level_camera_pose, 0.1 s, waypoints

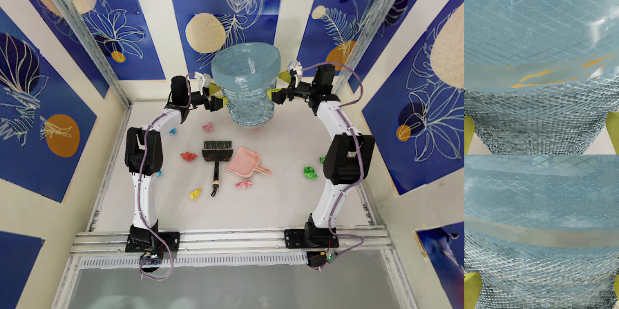R 165 548 651, -86 15 49, 50 -1 87, 96. L -46 609 663, 95 8 31, 32 -22 -92, 97. Camera 846, -1 86 51, 100 1 0
R541637413414515549550499587096 L488652416595508531532478408097

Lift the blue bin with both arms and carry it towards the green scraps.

R536636406408512538538501592097 L494645412595503530530486406097
